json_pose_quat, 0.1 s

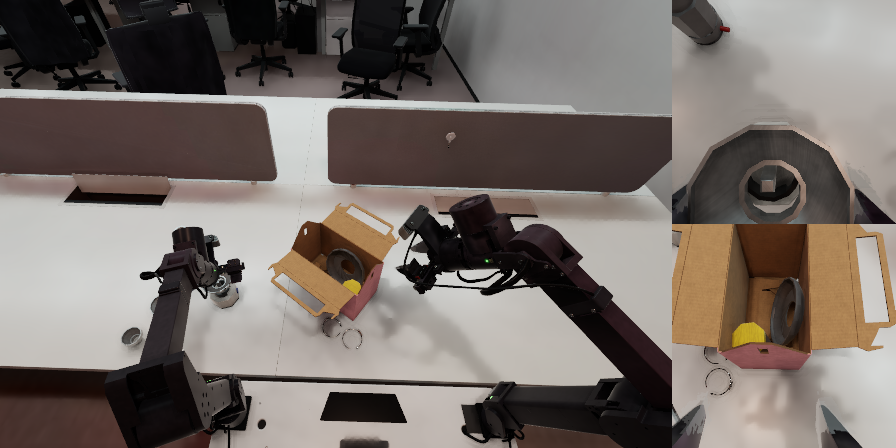R 241 -77 300, 39 54 -75, 81 -59 0, 60. L 283 390 114, 40 11 -91, 27 -96 1, 82. Camera -100 75 817, 64 0 -77, 2 -100 2
{"right": {"position": [0.241, -0.077, 0.300], "rotation": [0.161, -0.833, -0.424, -0.316], "gripper": 0.060}, "left": {"position": [0.283, 0.390, 0.114], "rotation": [0.025, -0.968, -0.137, -0.211], "gripper": 0.082}}

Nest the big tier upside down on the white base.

{"left": {"position": [0.285, 0.391, 0.096], "rotation": [0.027, -0.967, -0.137, -0.214], "gripper": 0.071}}
